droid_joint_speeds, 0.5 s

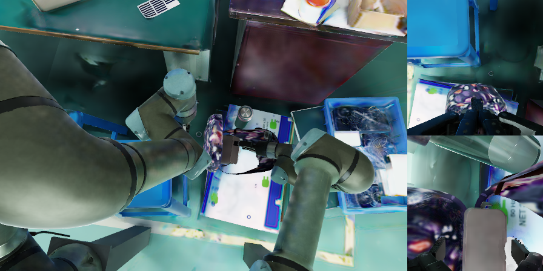R joints 68 24 66 -163 -37 153, 531 -147 206, 14 80 -58, 2 -59 -81, 87. L joints 52 -50 118 -158 -91 47, 486 92 649, 0 0 -100, 99 11 0, 1. Camera 230 1 1530, 24 3 -97, 14 -99 1

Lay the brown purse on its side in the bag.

[0.00, 0.03, -0.04, -0.04, 0.02, 0.04, 0.00, 0.00, 0.00, 0.00, 0.00, 0.00, 0.00, 1.00]
